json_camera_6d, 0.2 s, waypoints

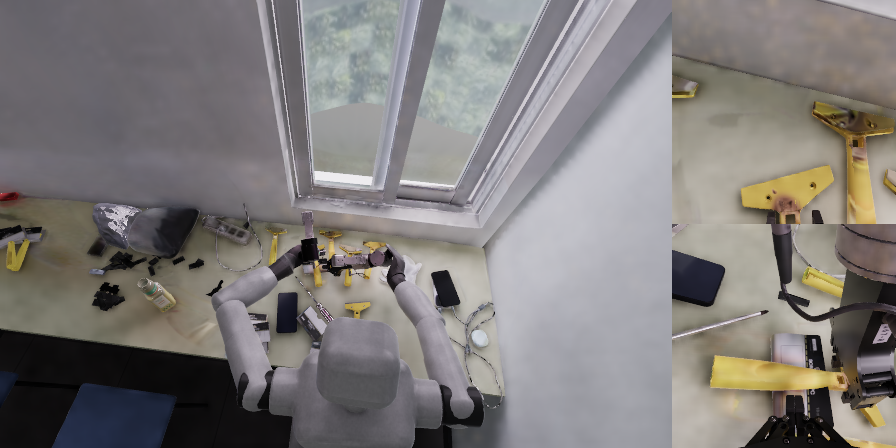R -45 178 1429, -86 18 48, -7 -97 23, 0. L -89 127 1456, 0 13 99, 99 -16 2, 35. Camera 1328, 1 -54 -84
{"right": {"position": [-0.045, 0.178, 1.429], "rotation": [-0.510, -0.158, -0.846, -0.074, -0.971, 0.225], "gripper": 0.000}, "left": {"position": [-0.089, 0.127, 1.456], "rotation": [-0.165, -0.978, 0.125, 0.986, -0.164, 0.018], "gripper": 0.035}}

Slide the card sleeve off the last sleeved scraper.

{"right": {"position": [-0.045, 0.178, 1.429], "rotation": [-0.509, -0.157, -0.846, -0.074, -0.972, 0.225], "gripper": 0.000}, "left": {"position": [-0.088, 0.129, 1.463], "rotation": [-0.164, -0.978, 0.126, 0.986, -0.163, 0.017], "gripper": 0.035}}
